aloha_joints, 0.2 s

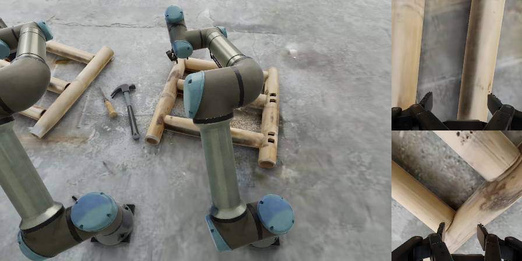R joints 106 -43 61 -123 -97 -13, 789 48 116, 27 -5 -96, -45 88 -17, 54. L joints 117 -45 59 -104 -90 132, 634 746 116, 0 0 -100, 97 -24 0, 87. Camera -155 -17 952, 52 -1 -85, 1 -100 2
[2.045, -0.787, 1.028, -1.814, -1.571, 2.299, 0.99, 1.844, -0.755, 1.062, -2.142, -1.701, -0.227, 0.62]

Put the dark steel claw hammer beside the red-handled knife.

[2.045, -0.787, 1.028, -1.814, -1.571, 2.299, 1.00, 1.975, -0.808, 1.185, -2.265, -1.713, -0.049, 0.62]
